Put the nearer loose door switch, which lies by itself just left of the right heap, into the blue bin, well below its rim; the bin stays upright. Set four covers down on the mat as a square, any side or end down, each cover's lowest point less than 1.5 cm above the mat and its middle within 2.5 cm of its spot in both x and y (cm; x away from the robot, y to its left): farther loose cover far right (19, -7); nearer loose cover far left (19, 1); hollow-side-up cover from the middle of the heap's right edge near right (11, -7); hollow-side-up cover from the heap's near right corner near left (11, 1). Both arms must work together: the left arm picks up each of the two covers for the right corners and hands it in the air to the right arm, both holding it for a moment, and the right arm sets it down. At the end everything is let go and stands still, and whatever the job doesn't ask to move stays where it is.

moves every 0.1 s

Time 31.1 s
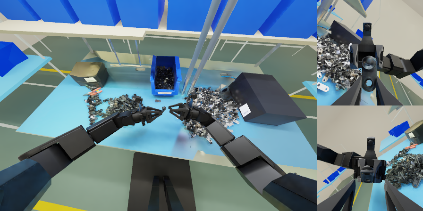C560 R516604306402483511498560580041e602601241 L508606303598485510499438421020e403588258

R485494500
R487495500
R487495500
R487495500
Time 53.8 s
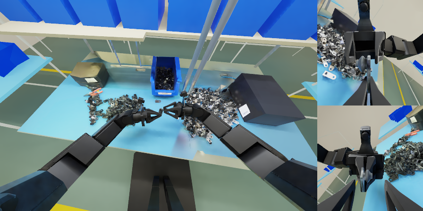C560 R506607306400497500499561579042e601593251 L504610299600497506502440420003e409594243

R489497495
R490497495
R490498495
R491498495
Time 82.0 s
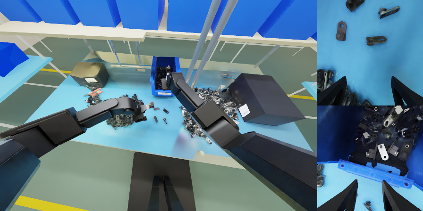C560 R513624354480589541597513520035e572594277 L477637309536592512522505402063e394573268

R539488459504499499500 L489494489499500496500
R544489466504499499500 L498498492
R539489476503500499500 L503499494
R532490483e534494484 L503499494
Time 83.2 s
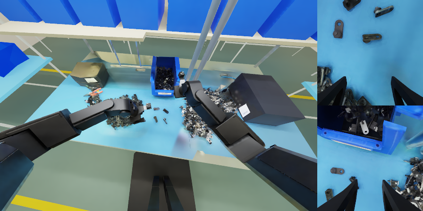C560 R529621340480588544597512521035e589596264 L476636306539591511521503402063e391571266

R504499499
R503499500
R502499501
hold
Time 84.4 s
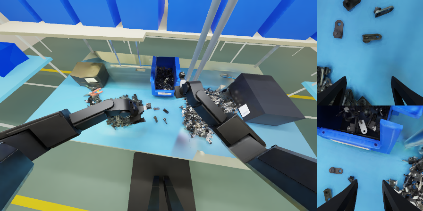C560 R530621340480588544597511521035e590596264 L476636306539591511521503402063e391571266

hold
hold
hold
hold
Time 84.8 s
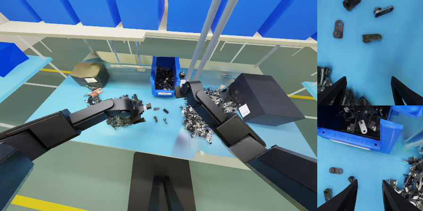C560 R530621340480588544597511521035e590596264 L476636306539591511521503402063e391571266

done
